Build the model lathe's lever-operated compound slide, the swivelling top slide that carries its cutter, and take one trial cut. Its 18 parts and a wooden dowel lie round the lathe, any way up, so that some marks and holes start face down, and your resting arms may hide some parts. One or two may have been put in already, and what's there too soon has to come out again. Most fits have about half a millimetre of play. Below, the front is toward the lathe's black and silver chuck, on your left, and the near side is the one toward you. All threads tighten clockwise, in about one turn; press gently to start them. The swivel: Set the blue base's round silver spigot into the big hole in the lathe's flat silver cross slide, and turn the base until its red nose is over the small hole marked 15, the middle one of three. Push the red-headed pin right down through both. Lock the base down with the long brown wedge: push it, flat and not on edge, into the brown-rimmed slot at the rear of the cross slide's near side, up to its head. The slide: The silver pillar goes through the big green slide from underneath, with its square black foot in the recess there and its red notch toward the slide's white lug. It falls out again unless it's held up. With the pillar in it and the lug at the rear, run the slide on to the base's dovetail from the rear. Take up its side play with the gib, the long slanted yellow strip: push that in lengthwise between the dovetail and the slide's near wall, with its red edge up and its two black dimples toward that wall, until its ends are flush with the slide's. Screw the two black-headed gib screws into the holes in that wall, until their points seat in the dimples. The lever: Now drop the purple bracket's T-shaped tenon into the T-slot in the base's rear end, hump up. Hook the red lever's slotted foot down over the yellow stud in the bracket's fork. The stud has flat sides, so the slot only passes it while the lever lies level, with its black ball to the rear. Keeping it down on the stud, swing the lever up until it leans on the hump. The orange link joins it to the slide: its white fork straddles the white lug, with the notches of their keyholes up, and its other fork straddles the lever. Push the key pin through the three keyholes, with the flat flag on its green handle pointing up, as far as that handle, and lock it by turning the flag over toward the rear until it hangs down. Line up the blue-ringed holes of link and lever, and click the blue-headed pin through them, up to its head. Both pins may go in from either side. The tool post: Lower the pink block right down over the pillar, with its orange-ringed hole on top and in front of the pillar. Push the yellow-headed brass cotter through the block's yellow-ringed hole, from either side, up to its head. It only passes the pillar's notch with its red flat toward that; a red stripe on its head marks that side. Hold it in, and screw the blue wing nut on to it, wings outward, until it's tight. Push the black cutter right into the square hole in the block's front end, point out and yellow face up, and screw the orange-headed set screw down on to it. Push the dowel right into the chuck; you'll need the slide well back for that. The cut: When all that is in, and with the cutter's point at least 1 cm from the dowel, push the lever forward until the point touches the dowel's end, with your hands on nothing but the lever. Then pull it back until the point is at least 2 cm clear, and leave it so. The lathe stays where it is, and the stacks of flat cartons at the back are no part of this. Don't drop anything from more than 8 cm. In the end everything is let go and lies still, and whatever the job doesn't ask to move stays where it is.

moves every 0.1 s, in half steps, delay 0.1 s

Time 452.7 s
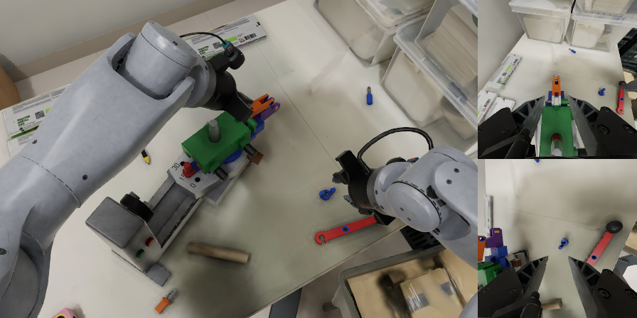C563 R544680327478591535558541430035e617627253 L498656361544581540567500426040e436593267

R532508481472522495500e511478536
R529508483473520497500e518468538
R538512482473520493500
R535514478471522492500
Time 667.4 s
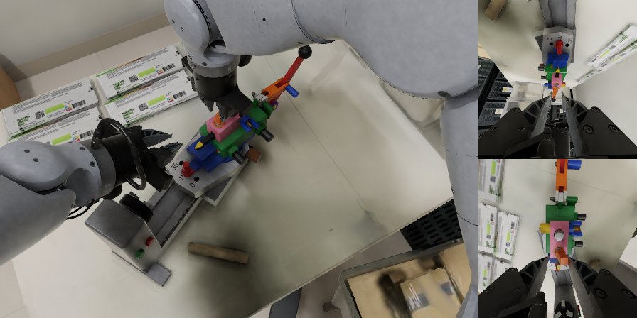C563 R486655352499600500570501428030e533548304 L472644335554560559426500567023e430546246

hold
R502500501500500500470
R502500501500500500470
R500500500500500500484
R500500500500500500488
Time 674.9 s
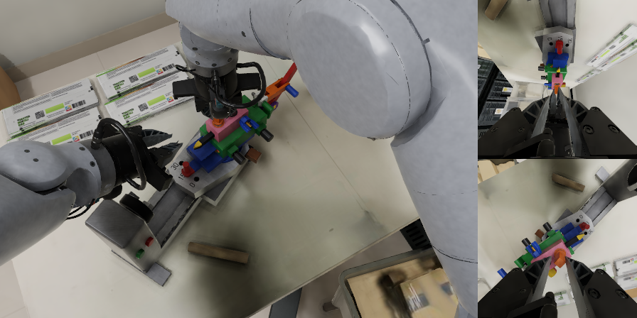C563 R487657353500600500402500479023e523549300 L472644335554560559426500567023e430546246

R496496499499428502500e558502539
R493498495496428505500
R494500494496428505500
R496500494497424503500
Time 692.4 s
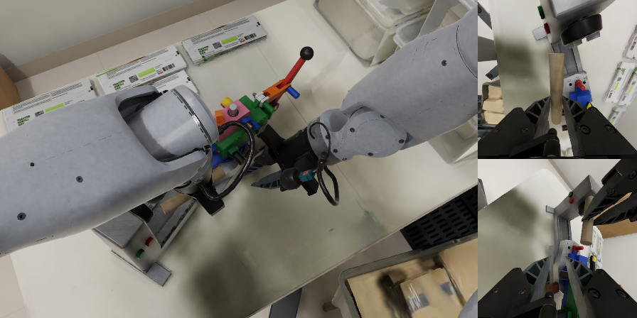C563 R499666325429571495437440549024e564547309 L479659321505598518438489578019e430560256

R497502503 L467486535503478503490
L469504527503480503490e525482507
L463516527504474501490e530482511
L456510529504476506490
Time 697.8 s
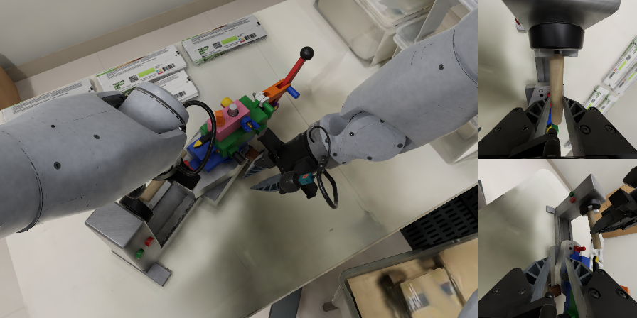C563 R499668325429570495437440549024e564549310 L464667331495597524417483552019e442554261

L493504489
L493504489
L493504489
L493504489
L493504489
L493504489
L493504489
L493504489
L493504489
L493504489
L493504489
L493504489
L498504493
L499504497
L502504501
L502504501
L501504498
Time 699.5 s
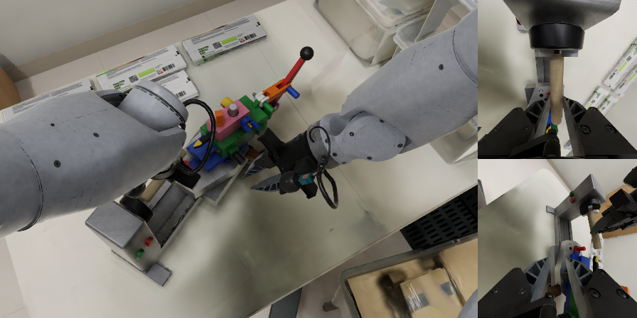C563 R499668325429570495437440549024e564549310 L464667331495597523416483552019e442554261

L501502496
L499504496e512494502
L500504494e512494502
L498506493
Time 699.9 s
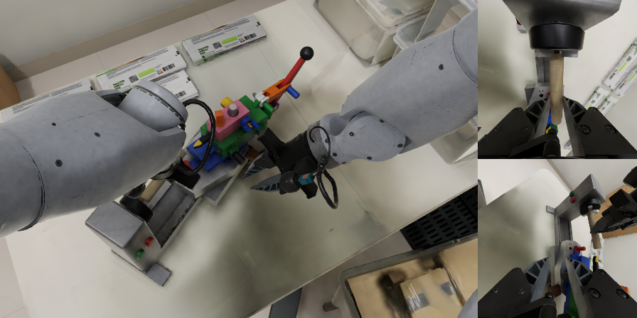C563 R499668325429570495437440549024e564549310 L464667331495597524416483552019e443553261

L497508490
L497506490
L497506490
L496506492
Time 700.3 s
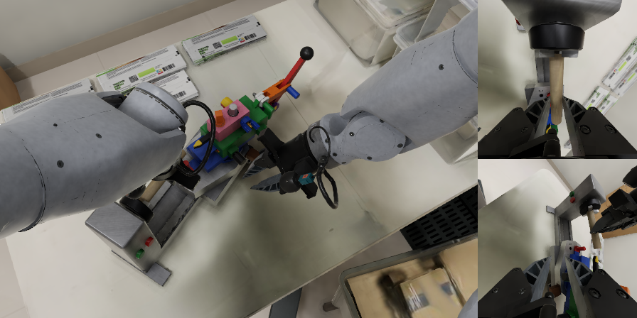C563 R499668325429570495437440549024e564549310 L464667331495597524416483552019e443553261

L498506493
L499506491
L497506490
L496506492
L496506492
L499506491
L499506491
L496506492
L496506492
L496506492
L495508490
L494508487
L492508487
L491508484
L491508484
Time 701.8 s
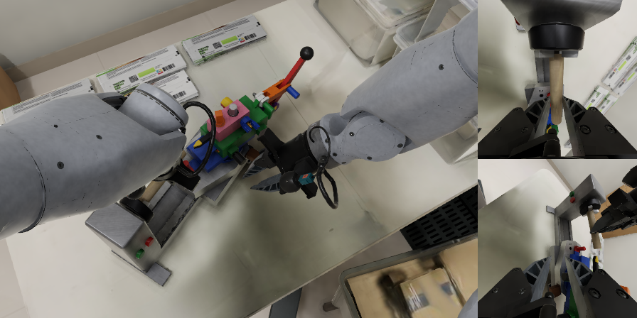C563 R499668325429570495437440549024e564549310 L464667331495597525417482552019e443553261

L493508485
L492508487495500502490
L490508486495500502490
L491508484495498502490
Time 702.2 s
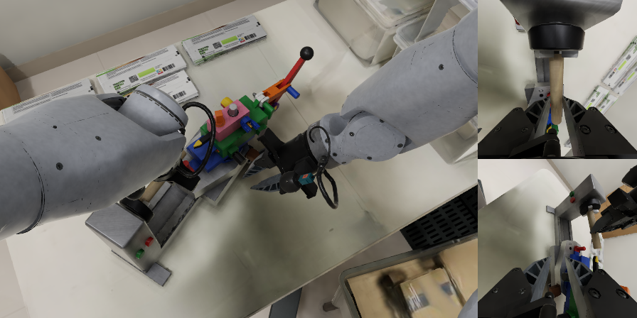C563 R499668325429570495437440549024e564549310 L464667331495597525417482552019e443553261

L493508485495498502490
L493508485
L493508485
L493508485
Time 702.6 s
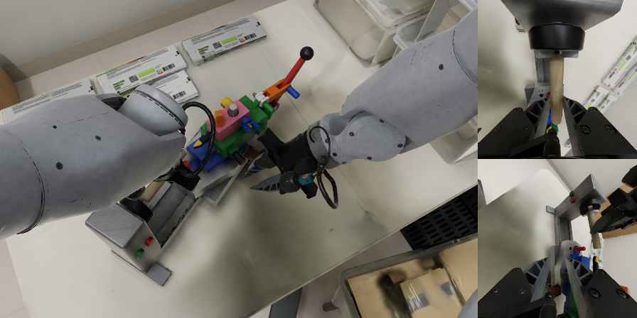C563 R499668325429570495437440549024e564549310 L464667331495597525416482552019e443553261

L493508485
L492508487
L493508485
L493508485
L494508487
L495508490497500501490
L495508490493500495490
L495508490489500488490
L495508490486498485490
L494508492486498485490
L500502500489498483490
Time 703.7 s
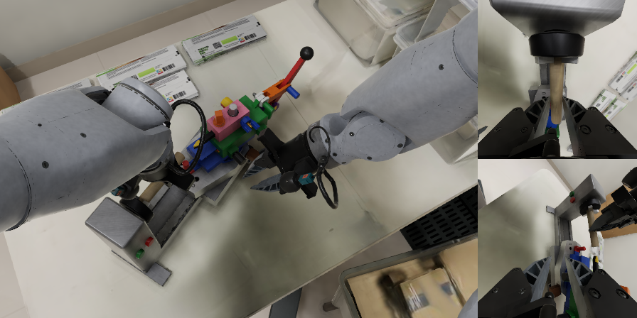C563 R499668325429570495437440549024e564549310 L463668330503598518416492553019e441554260

L500502500491498482490
L501502503493500485490
L501502503492500487490
L501502503496498492490
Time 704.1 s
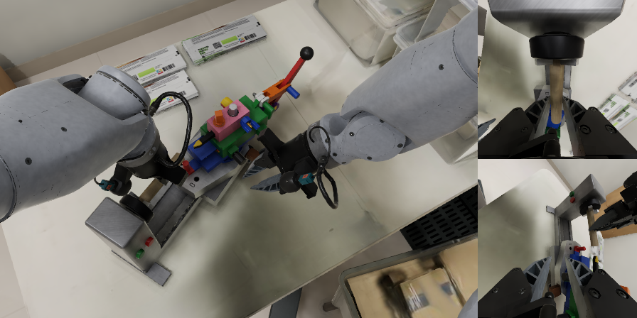C563 R499668325429570495437440549024e564549310 L463668329513599511415506553019e438557261

hold
Le506496502
Le508496503
hold
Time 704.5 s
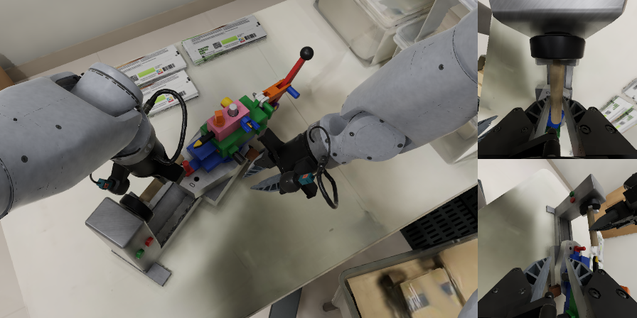C563 R499668325429570495437440549024e564549310 L463668329516598510415509552019e438558261

hold
hold
hold
hold
hold
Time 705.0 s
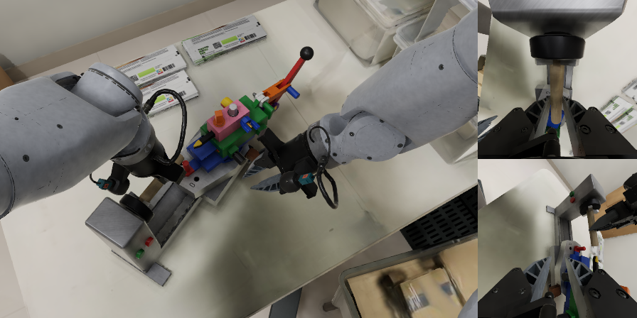C563 R499668325429570495437440549024e564549310 L463668329516598510415509552019e438557261

hold
L501498498
L498496495
L495496490
L492498487
L492498487
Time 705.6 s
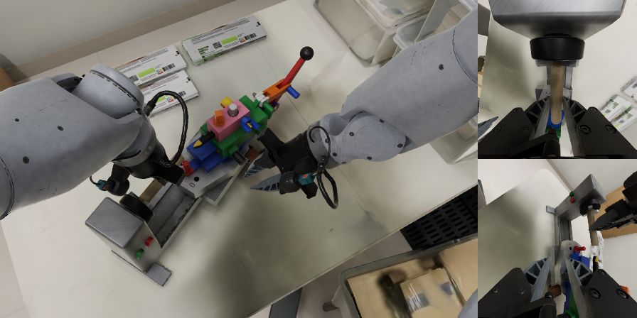C563 R499668325429570495437440549024e564549310 L463668329515598511415507553019e438556260

L491498488
L491500488
L491500488
L493500489e501492496
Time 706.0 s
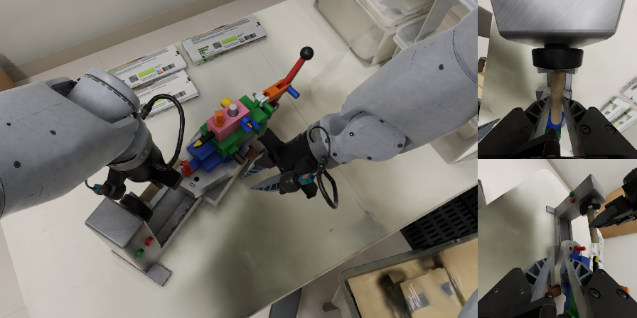C563 R499668325429570495437440549024e564549310 L462667327515598511415507553019e438556259

L493500491e503492497
L494502492
L496504492
L498504495
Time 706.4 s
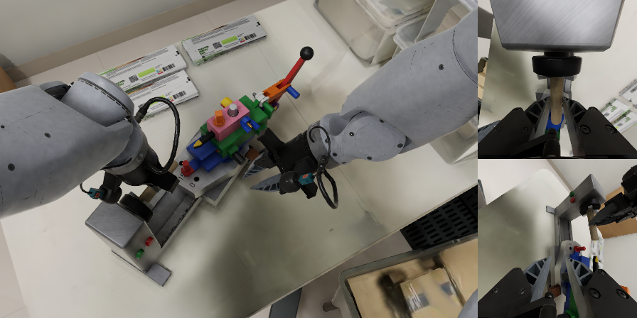C563 R499668325429570495437440549024e564549310 L461667326516598511415508552019e437554258

L498502495
L498502495
L498502495
L498502495
L498502495
L498502495
L498502495
L498502495
L498502495
L498502495
L498502495
L498502495
R517482517498504495528 L499502497498500499516
R537466534497508490528 L499502497498500499516
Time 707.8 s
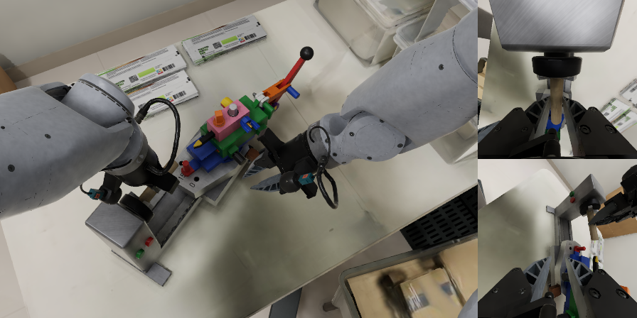C563 R500667325429571495437440550030e564548310 L461668325516598511415508553020e437554258

R531466538501506492516 L500500500498500499513
R529466538501506492500 L502496507
R538462543500508489500 L502496507
R539460545500508489500 L504496508
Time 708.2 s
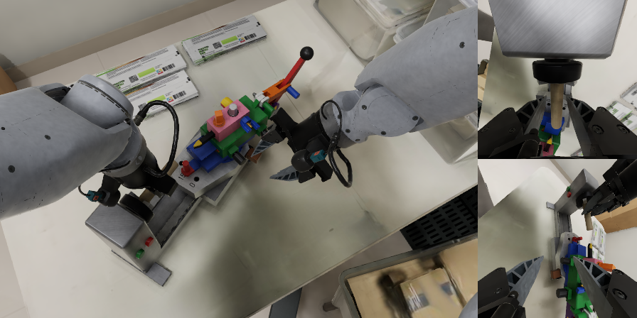C563 R506661332434575496436446554051e565542305 L460668324516598509415509552033e437554258

R536462549500508489500 L502482507
R537462553500508489500 L501470504
R535466552501508490500 L498464506
R533472556500508489500 L513462505
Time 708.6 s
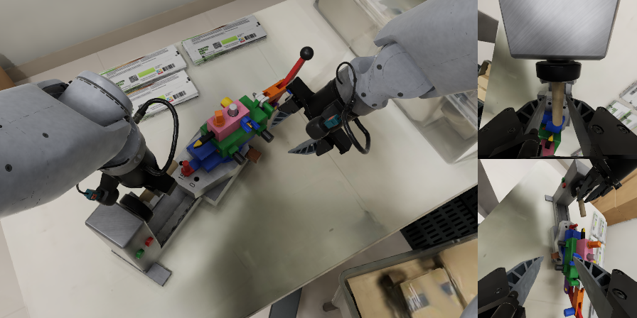C563 R514654341440580499435452559051e565538301 L460666323515599508415509553033e438553258

R532474560498508489500 L530460504
R530478561500508489500e508504503 L537462504
R528486560500508489500e511512510 L552476501
R521484567499508491500 L570486501
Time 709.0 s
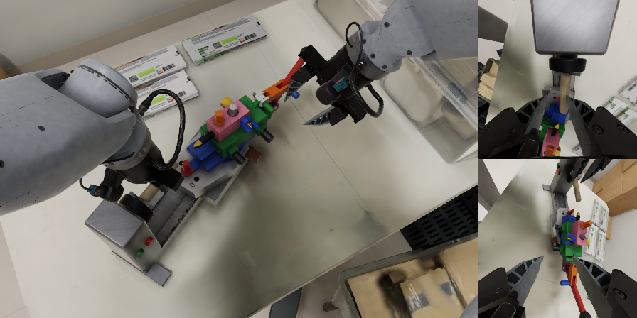C563 R520649353447585501435458563051e563537301 L465660323516598509415509551033e439549256

R519488562499506491500 L573492498e541482510
R519492562498506489500 L570494499e545484511
R517496565498508489500e505530527 L572498500
R516496565500506489500e512534527 L572500500
